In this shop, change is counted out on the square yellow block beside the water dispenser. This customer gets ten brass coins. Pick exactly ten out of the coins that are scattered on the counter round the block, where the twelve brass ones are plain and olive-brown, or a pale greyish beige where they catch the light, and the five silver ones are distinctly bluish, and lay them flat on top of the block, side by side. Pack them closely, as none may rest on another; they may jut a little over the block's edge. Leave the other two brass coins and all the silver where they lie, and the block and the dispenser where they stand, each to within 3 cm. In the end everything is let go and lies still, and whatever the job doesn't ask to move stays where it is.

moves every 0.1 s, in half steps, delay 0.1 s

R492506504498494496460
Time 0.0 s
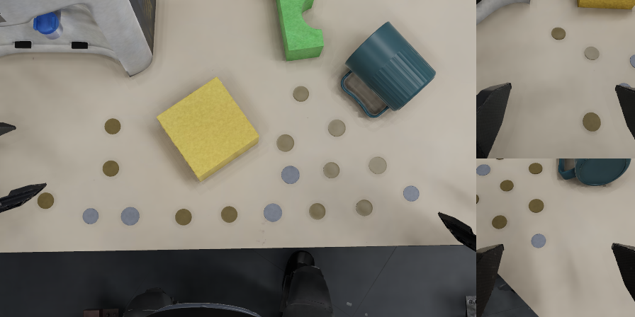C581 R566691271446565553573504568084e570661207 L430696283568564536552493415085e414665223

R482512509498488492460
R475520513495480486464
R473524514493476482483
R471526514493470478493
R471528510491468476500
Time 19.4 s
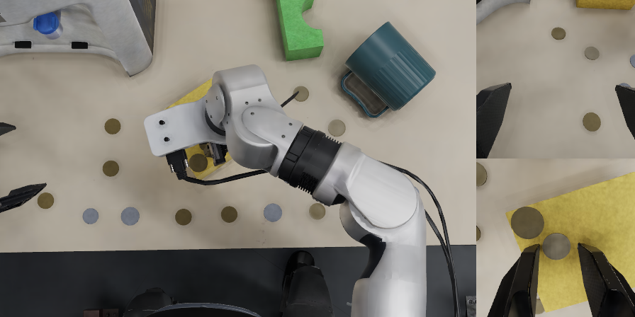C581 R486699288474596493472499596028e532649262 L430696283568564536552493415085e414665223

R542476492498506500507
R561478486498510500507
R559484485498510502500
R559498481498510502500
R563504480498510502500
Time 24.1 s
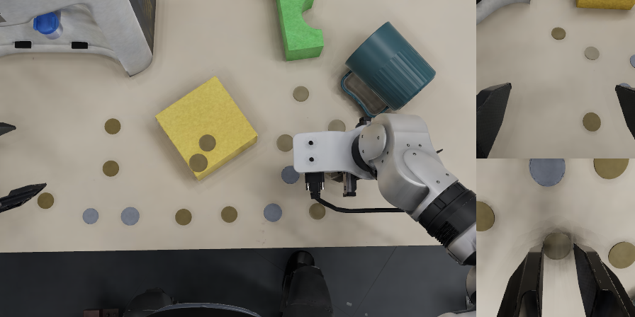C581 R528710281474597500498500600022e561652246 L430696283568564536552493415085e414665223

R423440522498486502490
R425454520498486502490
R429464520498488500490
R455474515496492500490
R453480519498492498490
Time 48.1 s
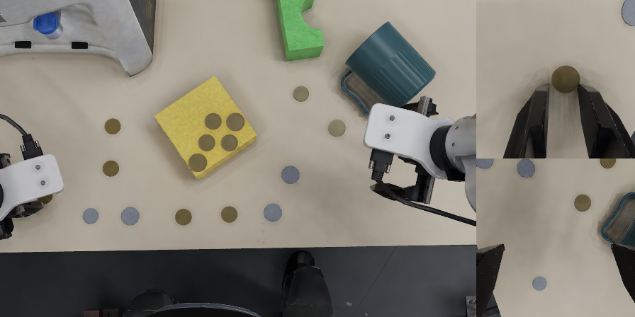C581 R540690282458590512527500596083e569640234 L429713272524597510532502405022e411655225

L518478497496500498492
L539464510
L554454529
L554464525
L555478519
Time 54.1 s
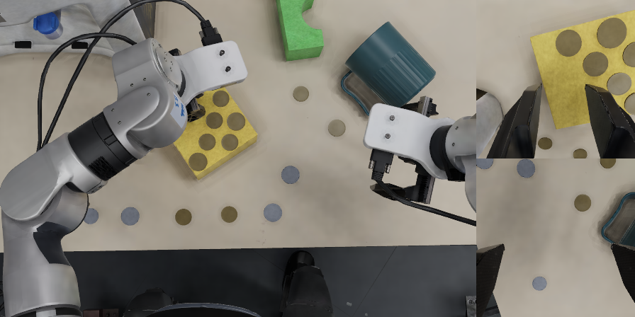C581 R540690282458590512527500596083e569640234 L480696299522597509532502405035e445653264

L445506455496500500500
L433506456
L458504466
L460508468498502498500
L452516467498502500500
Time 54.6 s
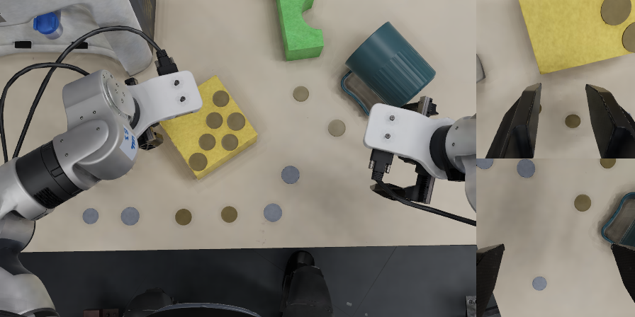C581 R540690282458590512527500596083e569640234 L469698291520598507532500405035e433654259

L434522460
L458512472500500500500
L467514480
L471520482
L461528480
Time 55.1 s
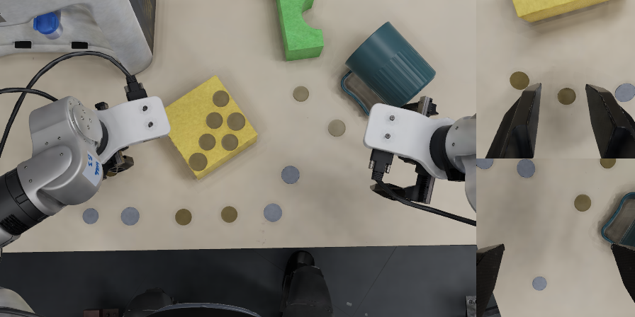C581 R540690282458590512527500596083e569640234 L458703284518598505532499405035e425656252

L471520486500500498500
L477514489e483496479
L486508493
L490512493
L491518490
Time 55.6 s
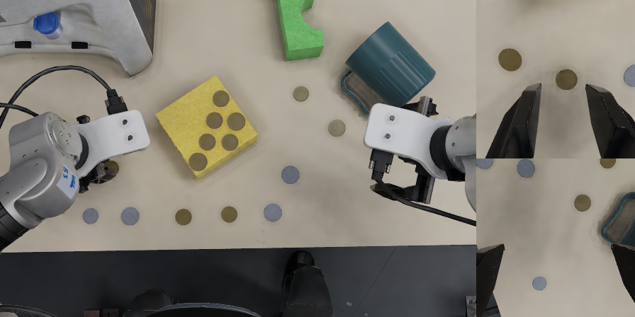C581 R540690282458590512527500596083e569640234 L454706283519598506531500405035e421657247

L489520491
L488518495
L490516497500496502500
L490516497
L492512496
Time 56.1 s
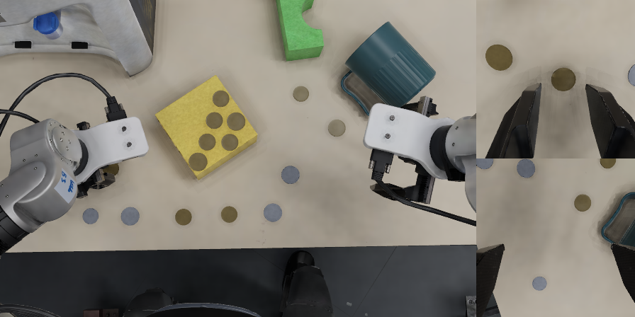C581 R540690282458590512527500596083e569640234 L453709282519598506531500405035e420658246

L492510494
L494506498
L494504496
L494504498
L496504496
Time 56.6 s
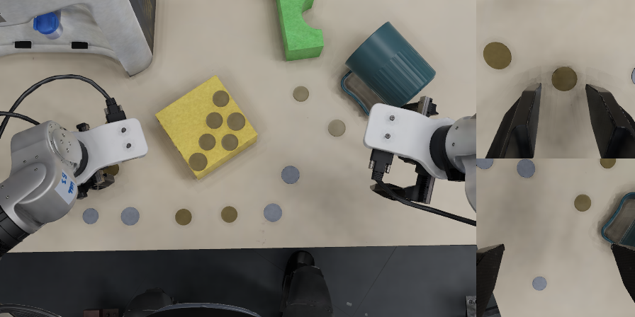C581 R540690282458590512527500596083e569640234 L452710281518598506531500405035e420658245

L496502498
hold
hold
hold
L498508500
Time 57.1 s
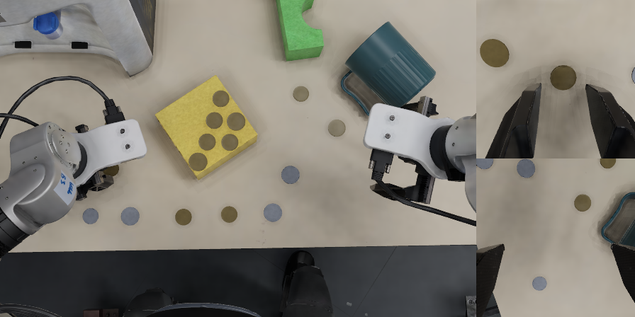C581 R540690282458590512527500596083e569640234 L452711281518598506532499405035e420659245

L498516502
L498518502
L502518502
L502512500498502498478
L502508498498502498478
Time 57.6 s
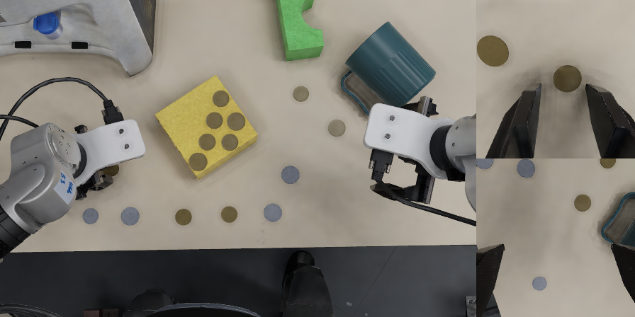C581 R540690282458590512527500596083e569640234 L451713282518598507533501406031e420660245

L504508492496502498487
L505506490496502498492
L508492492496502498492
L508476492496502498492
L522450505
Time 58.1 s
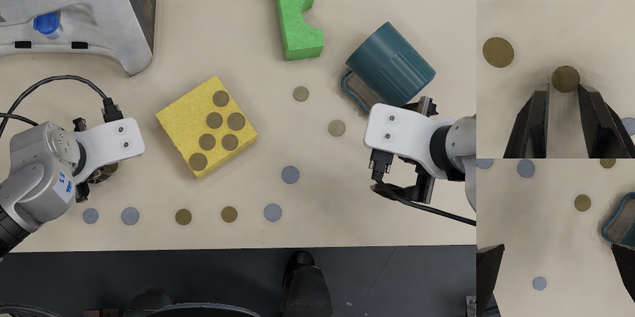C581 R540690282458590512527500596083e569640234 L451713282518598507532500405022e421659246

L533430522
L550438531
L556458531
L554470535496498502490
L552476541496496504490
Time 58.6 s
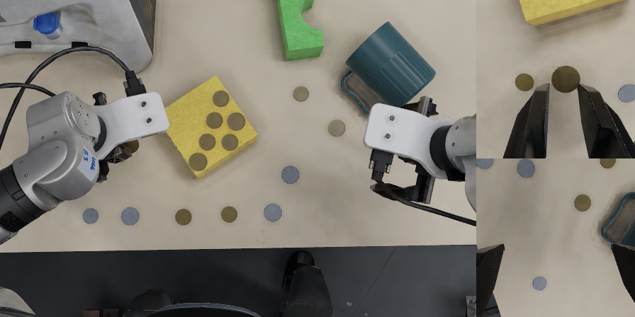C581 R540690282458590512527500596083e569640234 L461700288520598506530500405022e427654254

L555482545498496504490
L557488547
L532492532
L528498528
L530500530
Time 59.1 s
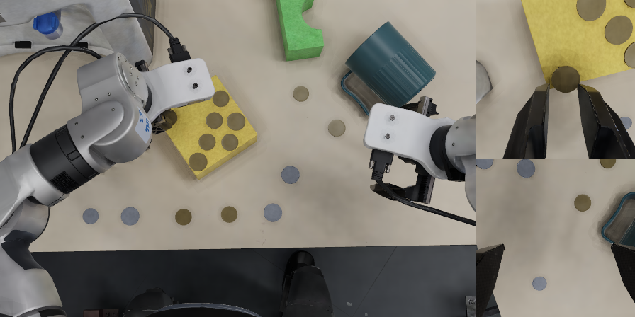C581 R540690282458590512527500596083e569640234 L473697296519598505532498405022e440652263

L540500532
L528498530
L522498527
L513496521
L511498517
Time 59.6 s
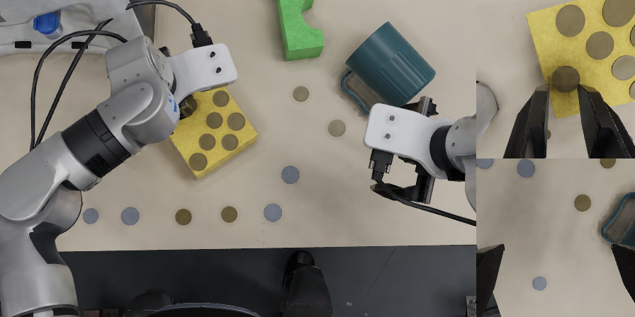C581 R540690282458590512527500596083e569640234 L480698300519598504532497405022e447652265

L509500514
L513502513
L511504515
L511504513
L509502514
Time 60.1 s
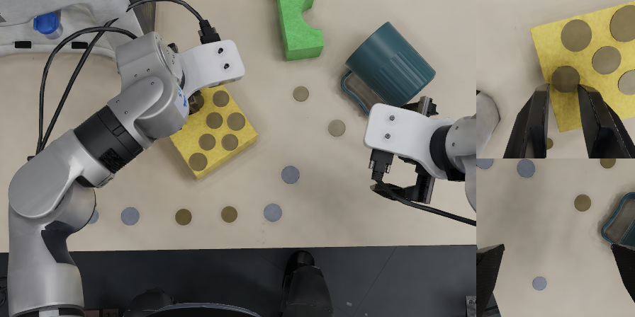C581 R540690282458590512527500596083e569640234 L482700302519598504533498405022e450652266

L505498510
L504496508
L502494506
L502494506
L502492506
L502492506
L502494506
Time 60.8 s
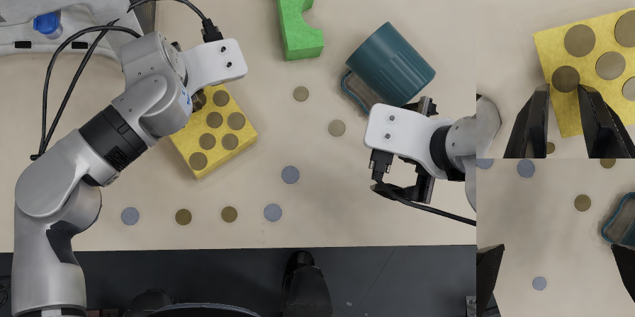C581 R540690282458590512527500596083e569640234 L482701303519598505533498405022e452653266

L500496504
hold
hold
hold
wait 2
L500498500500500500514
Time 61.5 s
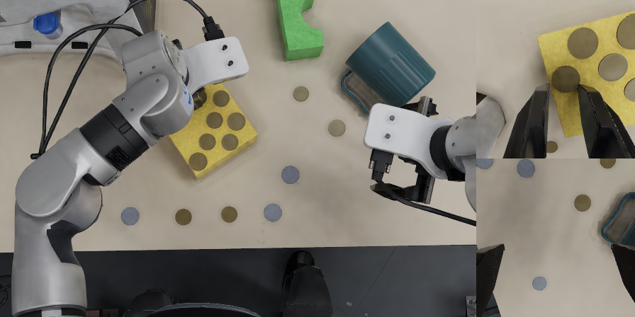C581 R540690282458590512527500596083e569640234 L482701303518598506532500405022e452652266

L500500500500500500507
hold
hold
hold
hold
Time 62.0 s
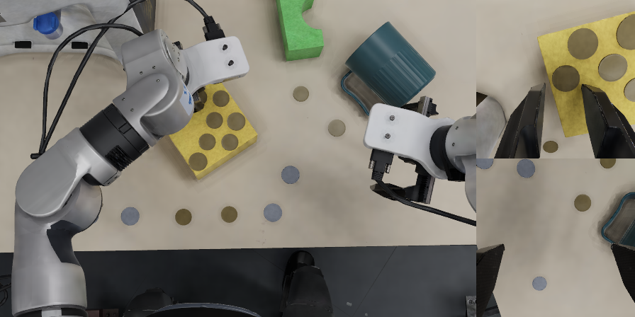C581 R540690282458590512527500596083e569640234 L483700303518598506532500405028e451652266

hold
L500500500
L500498500
L495488488500502500500
L491478478500506500500
L466476466500512500507
L449484457498518500507
L445490457496520498505
L448504463496526498500
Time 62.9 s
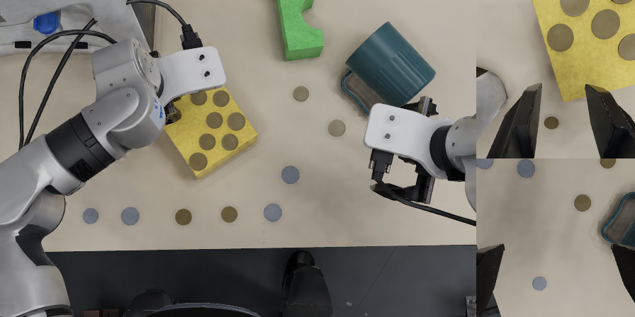C581 R540690282458590512527500596083e569640234 L474696299517598506527501404035e442651264

L442516469498530496500
L432522476498530496500
L455512483500524496500e456492470
L466518494500522496500e471494480
L466532498498520496500
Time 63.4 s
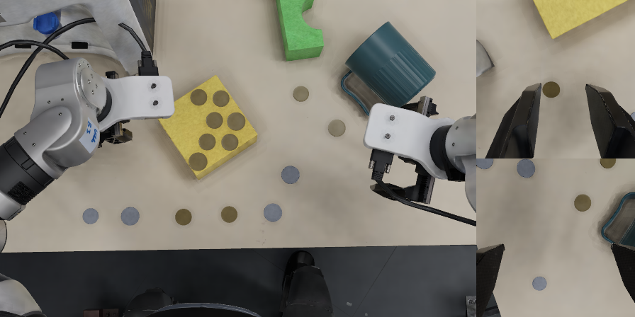C581 R540690282458590512527500596083e569640234 L460700294517598502509500400035e429651257

L464538502498518496500
L464532504500512498500
L472524504500510498500
L480514503
L488514505
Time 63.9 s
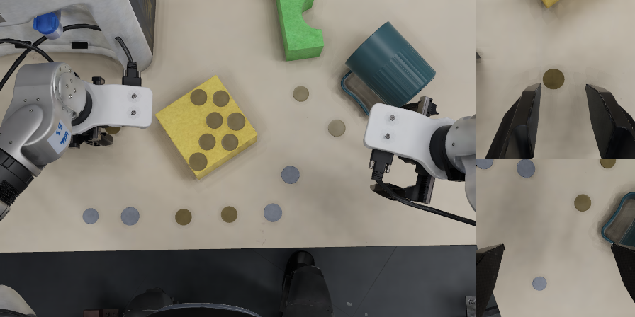C581 R540690282458590512527500596083e569640234 L454706294519598499498499400035e426652255

L492516504500502498500
L492520506
L494520506500504498500
L494518506
L494518504
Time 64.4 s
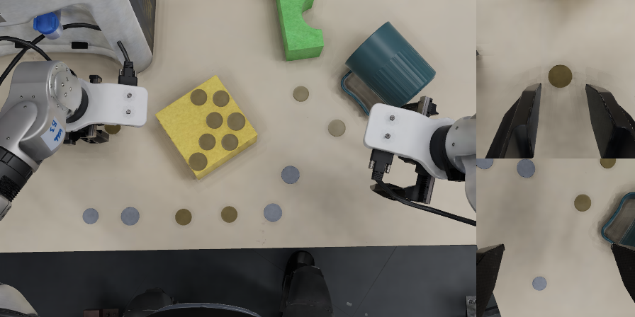C581 R540690282458590512527500596083e569640234 L452709296519598499494500400035e427653255

L496516502
L498510500
L498506500
L500504498
L500504498
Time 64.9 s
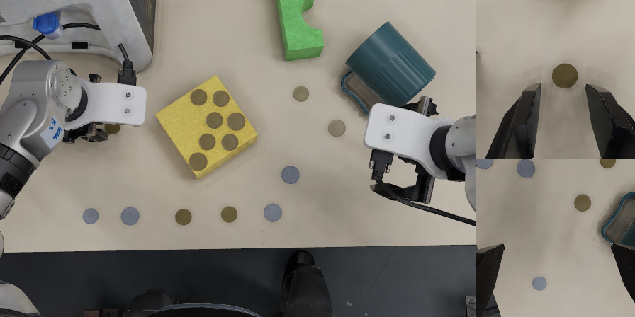C581 R540690282458590512527500596083e569640234 L451711297519598499494500400035e427654255

L500504498
L500504498
hold
hold
hold
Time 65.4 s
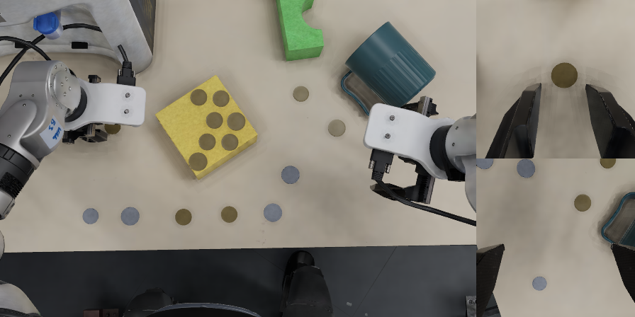C581 R540690282458590512527500596083e569640234 L451711296519598499495500400035e428654255

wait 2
L502506500500502500500
L504516500
L502518500
L498516500
L496510500500500502478
L498510498498500502478
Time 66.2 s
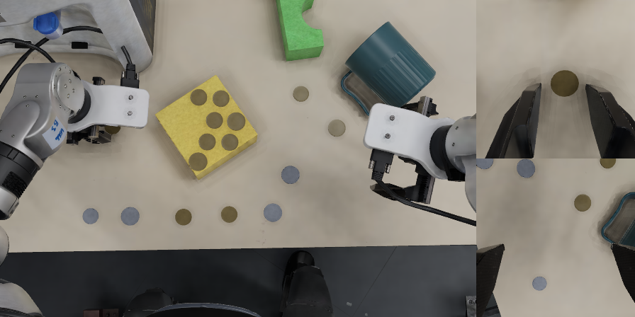C581 R540690282458590512527500596083e569640234 L452713297521598500494502400027e428655255

L498508492496500502487
L497508490494500502492
L497492486496498502492
L499474484496494502492
L521444481498486500490
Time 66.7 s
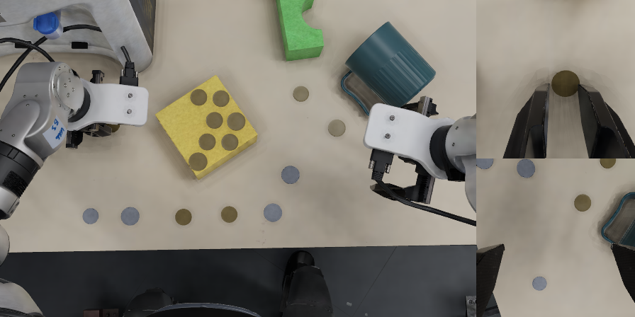C581 R540690282458590512527500596083e569640234 L451712296519598499495499400022e428654256

L543420485500478500490
L566422492502472498490
L574442494500470498490
L574456496500468500490
L550468499500478500490
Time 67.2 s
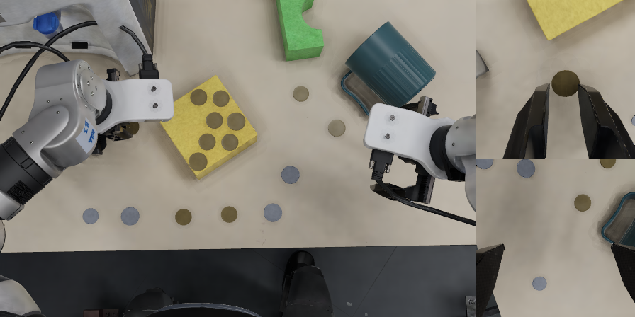C581 R540690282458590512527500596083e569640234 L463700293519598501511499401022e430650258

L542482506502480500490
L543490510502482500490
L553490513504482500490
L539490514504482500490
L531492512504486500490
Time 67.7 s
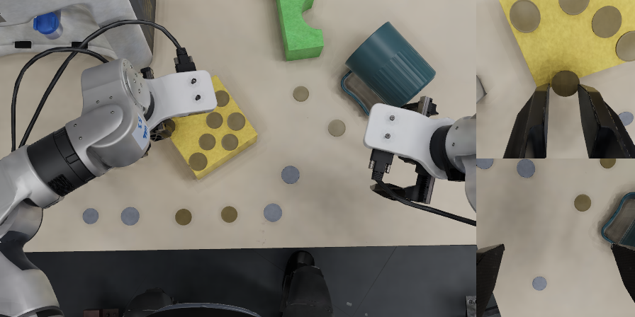C581 R540690282458590512527500596083e569640234 L475698293518598502525498403022e439651263

L519490511504492500490
L515496511504494500490
L511500513504494500490
L513504513504496500490
L509504514504496500490
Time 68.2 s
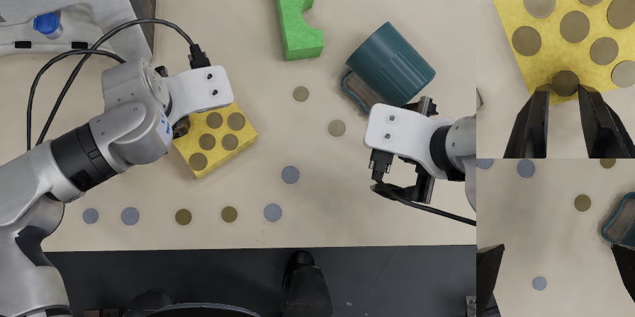C581 R540690282458590512527500596083e569640234 L478699294518598503530498405022e443652264

L509506512
L511506511504496500490
L509502512
L505498510
L500496506
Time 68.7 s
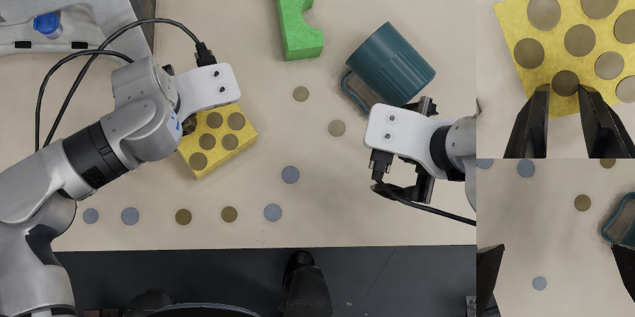C581 R540690282458590512527500596083e569640234 L480701295518598504532498405022e445653265

L500494506
L500494506
L500496504
L500496504
L500496502
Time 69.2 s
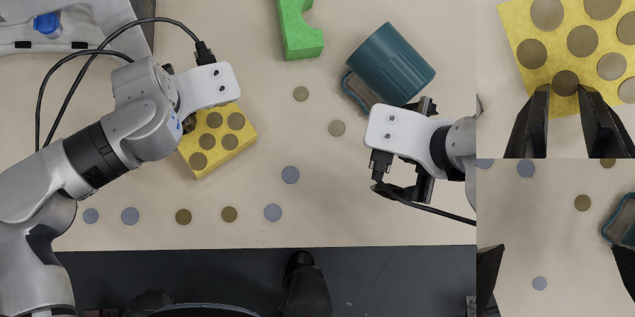C581 R540690282458590512527500596083e569640234 L480701296518598505532499405022e445653265

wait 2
L504496506
L508496508
L506498508
L504502502
L500504500500502500514
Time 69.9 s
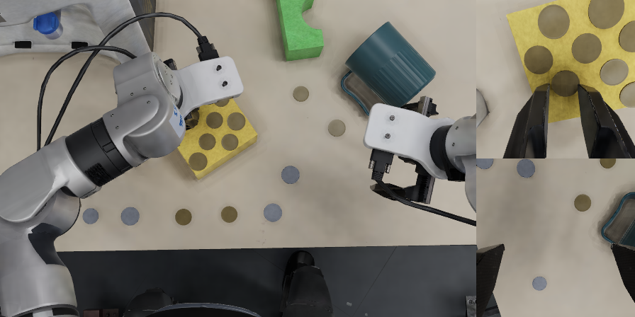C581 R540690282458590512527500596083e569640234 L481700297518598506532500405022e446653265

L502504498500502500507
hold
L500504498
L500504498
L500504498
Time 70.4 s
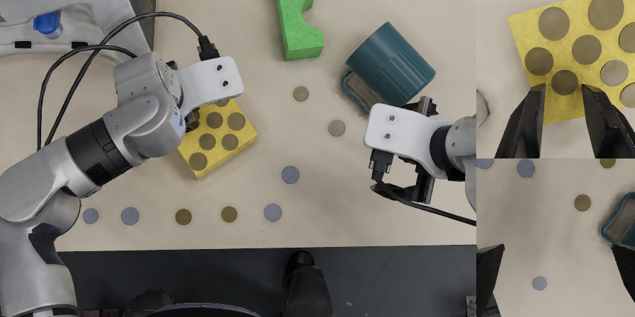C581 R540690282458590512527500596083e569640234 L481700297518598506532499405028e446653265

hold
L500500498
hold
L499488488
L497478480
L493476452500504498507
L494476432500506496507
L496482428500508494505
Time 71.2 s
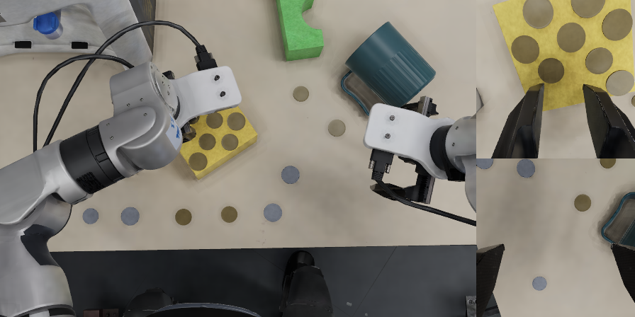C581 R540690282458590512527500596083e569640234 L480698292518598506531500405032e443652264

L496494422500508494500
L497506410496510492500
L500512400494514492500
L504508424496512492500
L502518436496510494500
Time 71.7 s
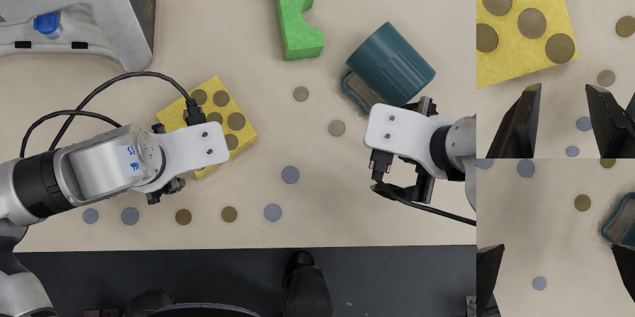C581 R540690282458590512527500596083e569640234 L477699275521598506524500403035e433650260

L501528450498506494500
L497532452498506496500e475502483
L498526464500504496500e477488485
L498524464498504496500
L504520470496504496500
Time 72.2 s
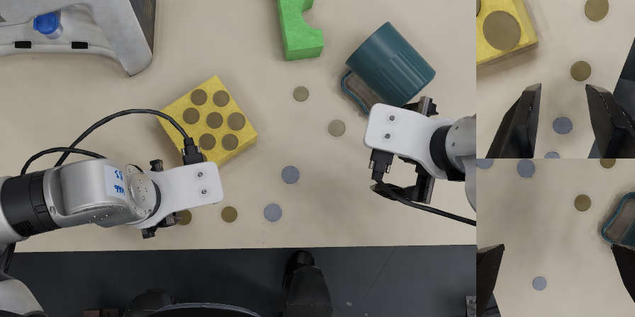C581 R540690282458590512527500596083e569640234 L476704268524597507521502402035e429651257

L501518482
L499518488e496492498
L499520490e496490498
L499520490496502500500
L499520488
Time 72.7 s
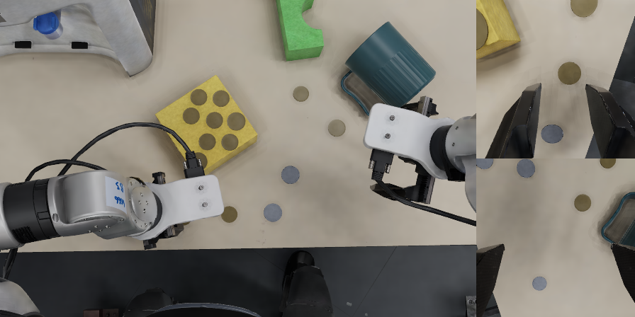C581 R540690282458590512527500596083e569640234 L477707265525597506519501402035e428651256

L500518492
L499516490
L500510492
L500506494
L500504494
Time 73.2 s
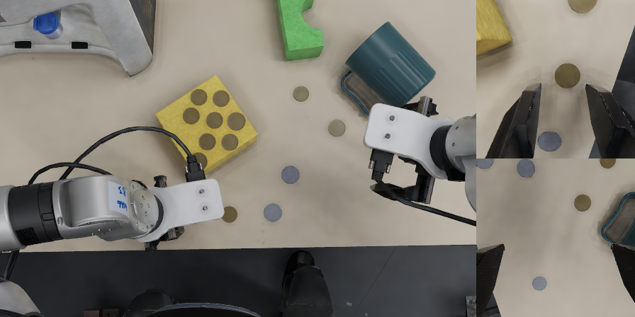C581 R540690282458590512527500596083e569640234 L477710265525597505519501402035e428652256

L500504492
L500502494
L500502492
L500502494
L500502496
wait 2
L500508498500500498500
L502516496
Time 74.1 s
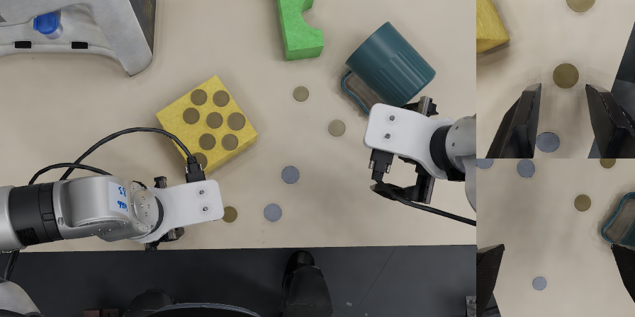C581 R540690282458590512527500596083e569640234 L477711264525597504519499402035e428653256

L502518500
L500516504
L500510504502502500478
L500508502502500500478
L500506496498500500487
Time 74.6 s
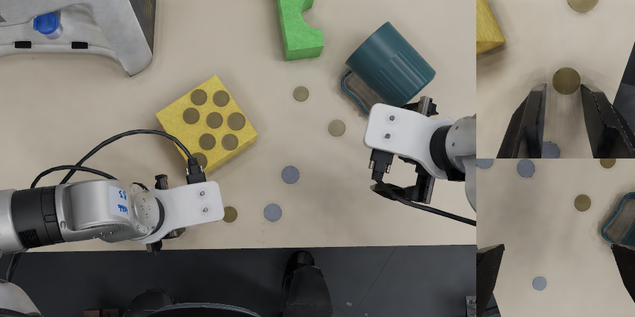C581 R540690282458590512527500596083e569640234 L477713265526596506519501402022e428654256

L500506492496502500492
L498492494496500502492
L498478494496500502492
L496454508498498502490
L498432532502494498490
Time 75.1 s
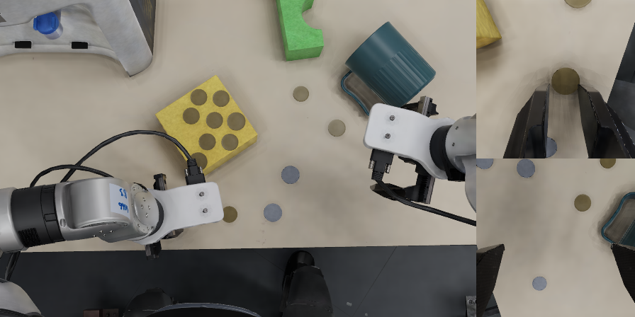C581 R540690282458590512527500596083e569640234 L477710264525597504519499402022e428651256

L492428563502490498490
L489432583500488500490e509440510
L488450597502488500490e515450513
L483470593502486502490
L483486581502488502490
